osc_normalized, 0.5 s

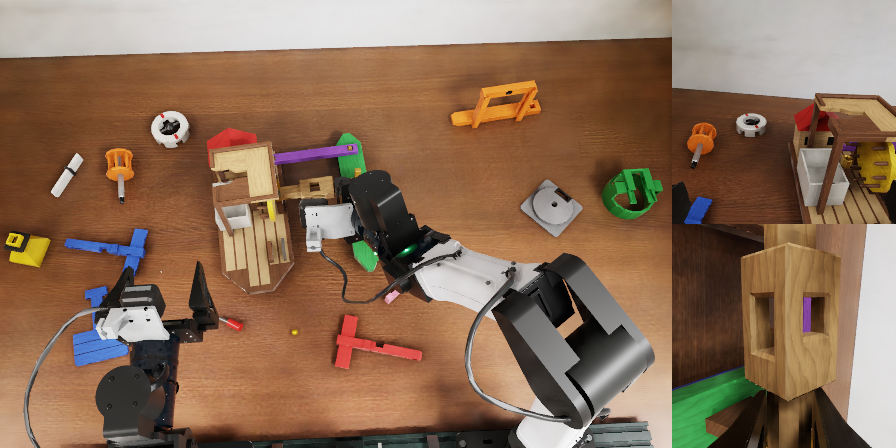R 411 1 96, 74 32 -59, 60 8 80, 20. L 246 251 196, 100 0 -8, 1 -100 9, 95. Camera 19 32 914, 37 -2 -93, -4 -100 0

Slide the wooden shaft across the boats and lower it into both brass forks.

[0.002, -0.001, -0.002, 0.000, 0.000, 0.000, 1.00, 0.000, 0.000, 0.000, 0.000, 0.000, 0.000, -1.00]
